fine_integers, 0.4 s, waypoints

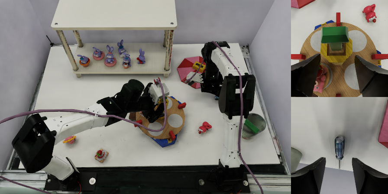R 404 -330 65, -17 -13 -98, 99 -1 -17, 50. L 262 -49 158, 37 -79 -48, -91 -42 -2, 65. Camera -178 -6 942, 53 1 -85, 1 -100 -1
40379,-33050,6473,-21861,-21946,3254,4951,26183,-4943,15770,19428,-12665,11718,6529

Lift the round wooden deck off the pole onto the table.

40379,-33050,6473,-21914,-21932,3204,5008,26939,-6729,14957,19421,-12591,11859,6636
